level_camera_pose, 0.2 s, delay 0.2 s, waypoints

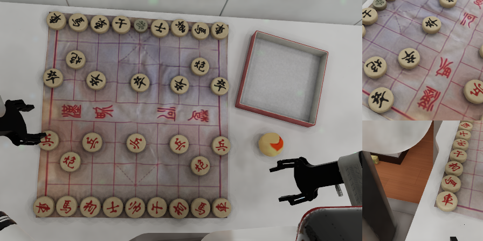R 309 766 -2, -62 76 -17, -27 0 96, 59. L -226 777 125, 38 90 18, 43 0 -90, 59. Camera 870, 11 98 17, 99 -11 0
R577692249438576483473500596059 L444694281538590518543500410059

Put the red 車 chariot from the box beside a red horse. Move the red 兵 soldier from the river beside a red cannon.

done
